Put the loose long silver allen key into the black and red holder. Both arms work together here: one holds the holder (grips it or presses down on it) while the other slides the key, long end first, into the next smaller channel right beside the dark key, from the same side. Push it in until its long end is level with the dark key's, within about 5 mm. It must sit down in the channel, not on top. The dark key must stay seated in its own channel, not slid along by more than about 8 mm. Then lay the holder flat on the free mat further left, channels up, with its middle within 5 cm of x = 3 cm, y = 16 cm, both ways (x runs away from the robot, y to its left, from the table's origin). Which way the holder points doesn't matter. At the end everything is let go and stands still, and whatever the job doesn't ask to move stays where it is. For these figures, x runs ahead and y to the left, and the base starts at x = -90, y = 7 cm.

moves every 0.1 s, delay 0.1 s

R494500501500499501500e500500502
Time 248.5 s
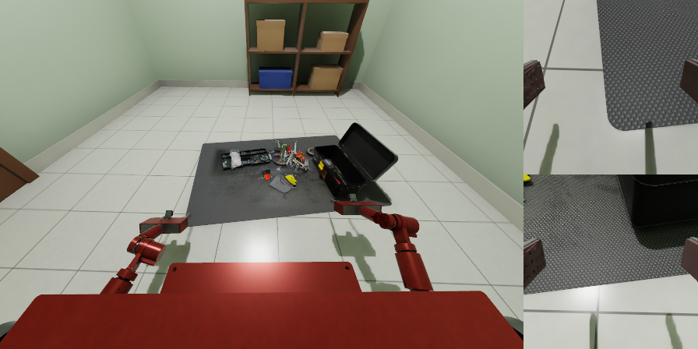C545 R604678376500566575600500499094e607639252 L397690362498566575600501502094e396641236 E500545

R479498502499497503500e500499505 L497501498
R459496504498494505500e499498511 L497501498
R440495504497491507500e498497517 L498501499
R426495501495489508500e497495522 L497501499
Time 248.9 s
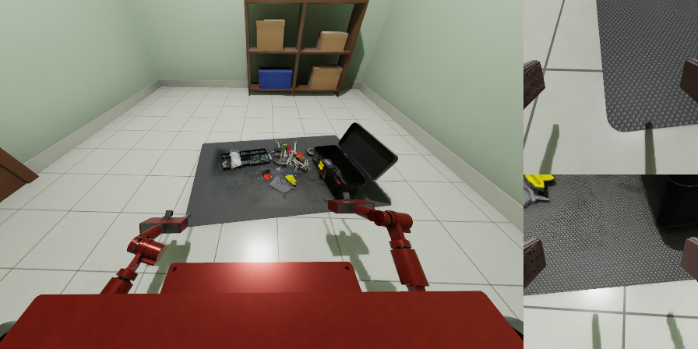C545 R588677377490568572599508507094e606638256 L397690362498566575600501502094e396641236 E500545

R418495495493488507500e497493526 L498501499
R416496488491487506500e497491529 L499501500
R419499479490486504500e497489531
R428503472488486501500e498487531
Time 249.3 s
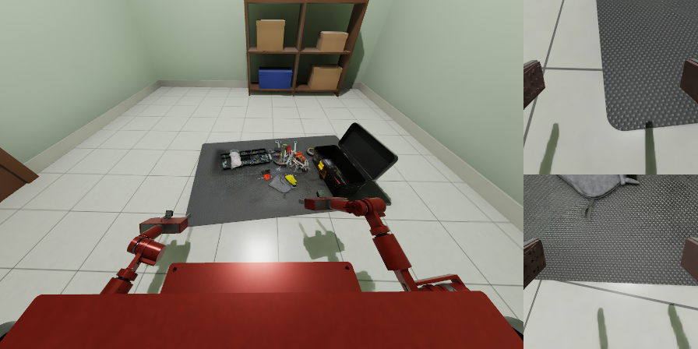C545 R552676372471575559595519523094e605634268 L397690362498566575600501502094e396641236 E500545

R441508466487487498500e498484533
R457511464487490495500e499483531
R473515464487492492500e499481531
R488517466488494489500e500480530
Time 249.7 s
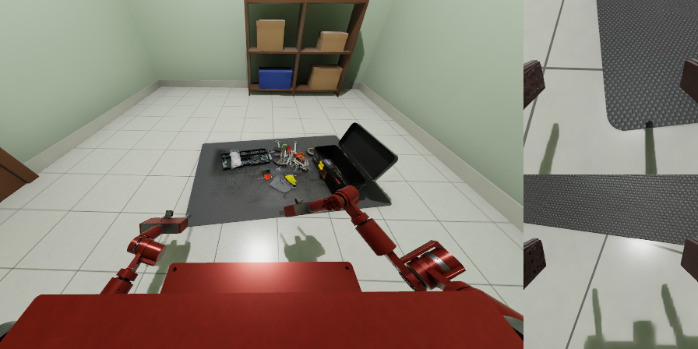C545 R534680358468586540593520532094e604628280 L397690362498566575600501502094e396641236 E500545

R501516471489496487500e499480526
R511515475490497487500e499481524
R517512481493499488500e501483520
R519509486495500489500e501485516
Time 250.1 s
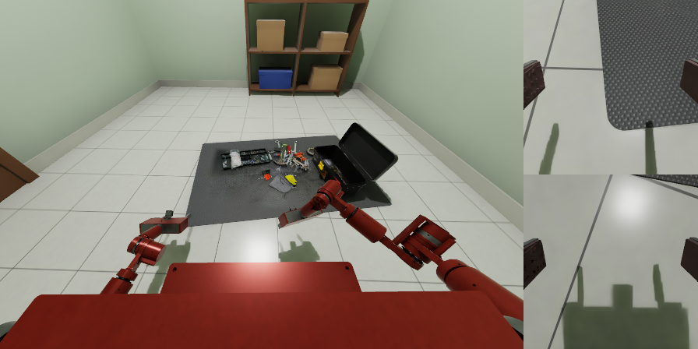C545 R535687346483595524594508534094e603620290 L397690362498566575600501502094e396641236 E500545

R516506491496500491500e500488512
R510503495498500495500e499493507
R503501498e500498502
hold
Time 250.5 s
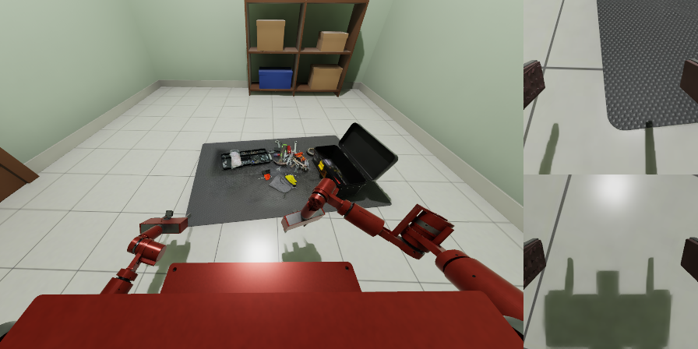C545 R541689344494598520595499532094e604616295 L397690362498566575600501502094e396641236 E500545

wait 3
L503500500e500500501
L511503502499503500500e500500504
L522507504497507500500e501500509
L533509505496511500500e502500514
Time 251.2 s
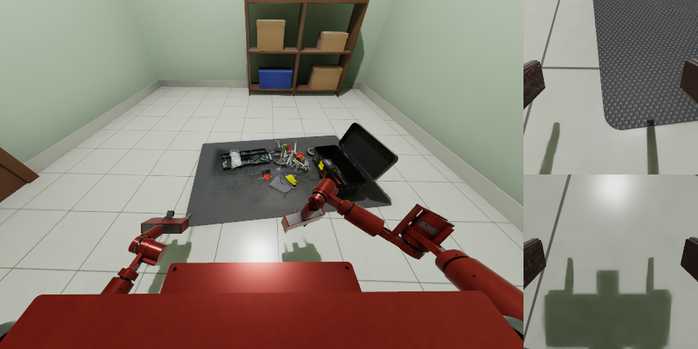C545 R541689344494598520595499532094e604616295 L399691363499567574600502499094e396641238 E500545

L543510505495514500500e502499518
L552511505494517500500e503498522
L559511504494520501500e504497526
L565510500494523501500e504496528
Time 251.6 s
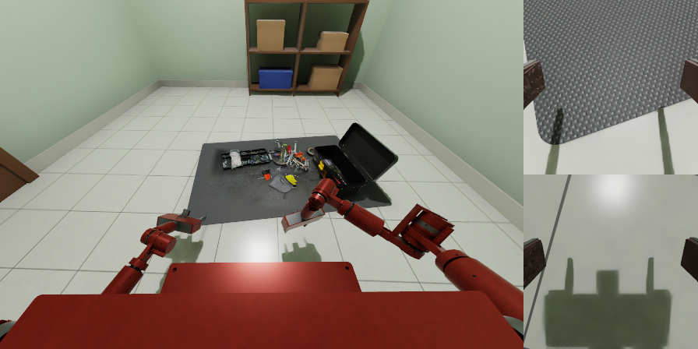C545 R540689344494598520595499532094e604616295 L419696364515573567597502476094e397640246 E500545

L567508496495526501500e504494529
L568505491495528502500e504493531
L569503486495530502500e505491534
L565502481496532502500e505489534
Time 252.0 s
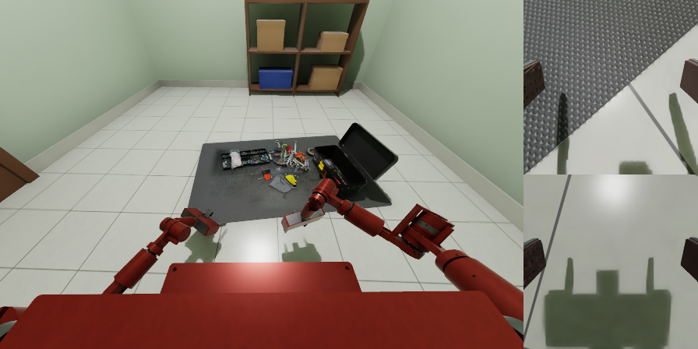C545 R540689344494598520595499532094e604616295 L452700360539579547575501434094e399637260 E500545

L562500476497533503500e505487535
L554497473498533503500e505485534
L547496470499534502500e506483534
L539494468499534502500e506481533
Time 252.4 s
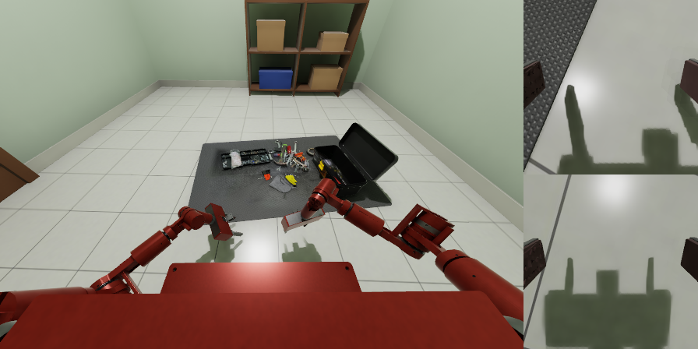C545 R541689344494598520595499532094e604616295 L473700350552582523539501408094e401632273 E500545

L530493467499533502500e507479532
L523492469499531502500e507478530
L515492471499528501500e506478528
L509490474500527501500e505478526
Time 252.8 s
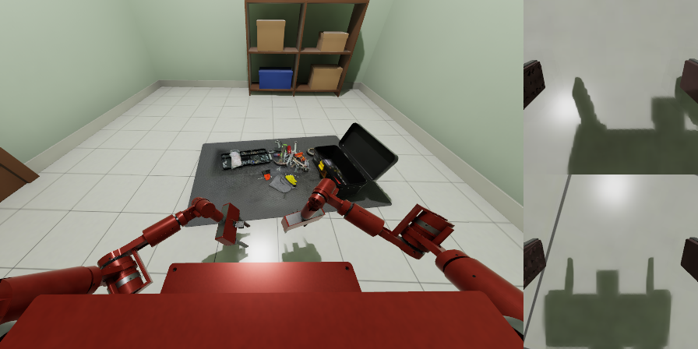C545 R541689344494598520595499532094e604616295 L485698336554584495491500400094e403623286 E500545

L503490477500525501500e506478523
L500490480499522500500e506479520
L498490484499519499500e505481517
L496490487500517499500e504483515
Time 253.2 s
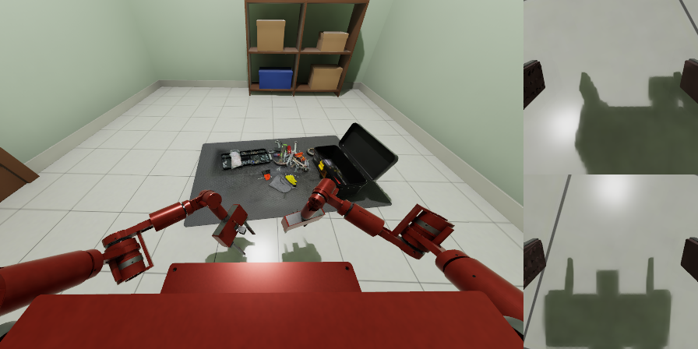C545 R540689344494598520595499532094e604616295 L486693325548584474453499412094e406614296 E500545

L496491490500514499500e503485512
L496493493499510499500e503488509
L497494495499507500500e502491507
L498496498500504500500e501495504
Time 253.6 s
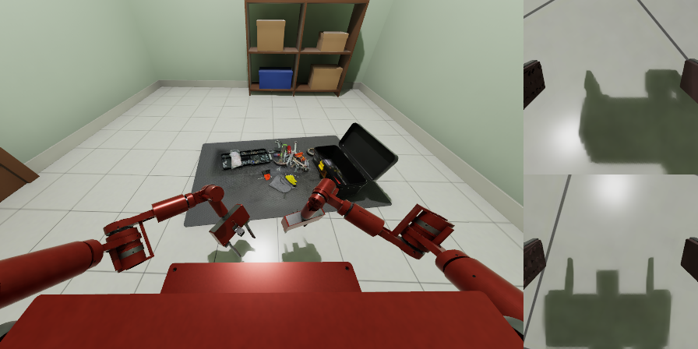C545 R540689344494598520595499532094e604616295 L485691322544583466440499420094e407609300 E500545

Le499498501
hold
hold
hold
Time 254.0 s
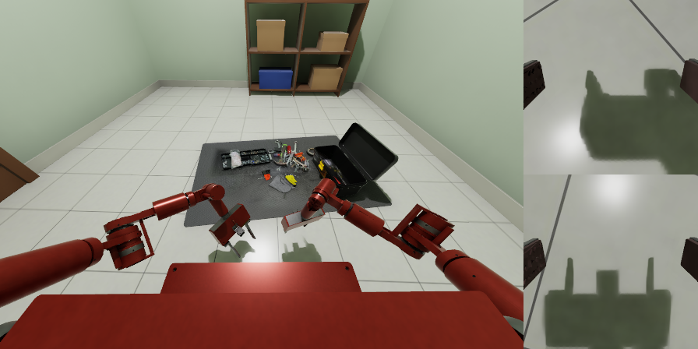C545 R540689344494598520595499532094e604616295 L485690322543583465438500422094e407608302 E500545

hold
B504503496
B508505494
B513508492
B515509491
B516510491
B516510491
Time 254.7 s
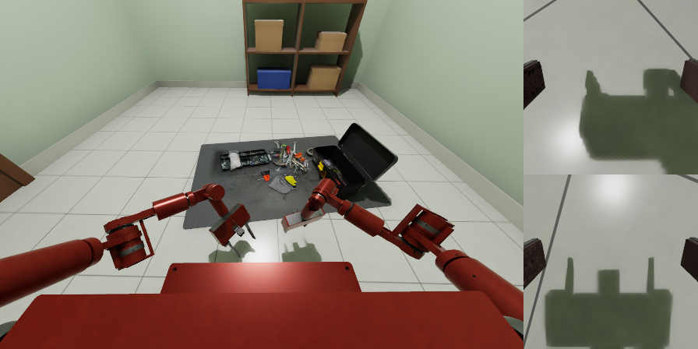C546 R540688345493598520594499533094e604614297 L485689323544583466439500421094e407606302 E500545

B516510491
B517510491
B517510491
B517510491
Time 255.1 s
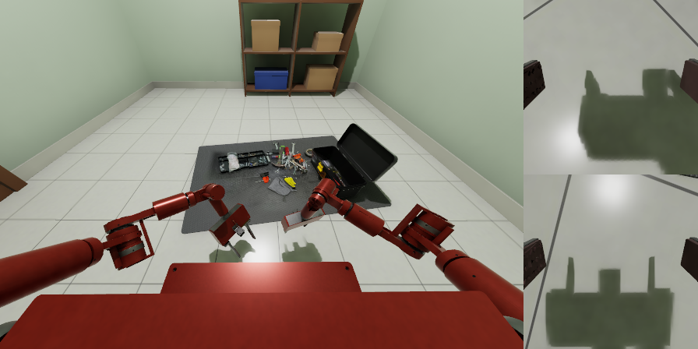C545 R543688346494598520595499532094e606615297 L487689324543583465438500422094e409607304 E500545

B516510490
B516510490
B516510491
B516510491
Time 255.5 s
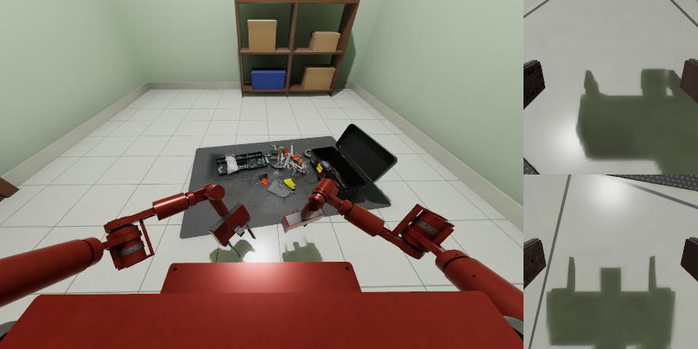C545 R539684346494598520595499531094e602610296 L483685324543583465437500422094e405602304 E500545

B516510491
B516511491
B516511490
B516510491
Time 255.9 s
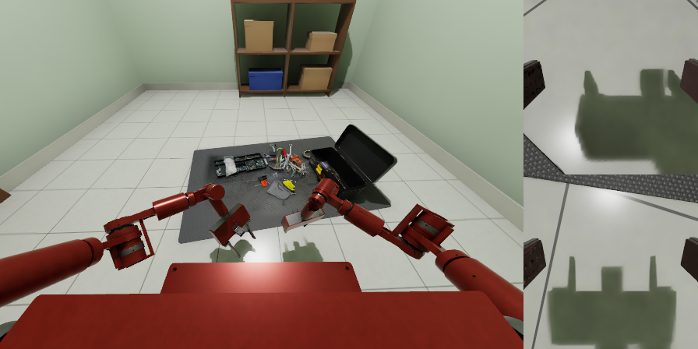C545 R539685345494598520595499532094e602612296 L483686323543583465438500422094e406604302 E500545

B517510491
B517510490
B516510491
B516510491
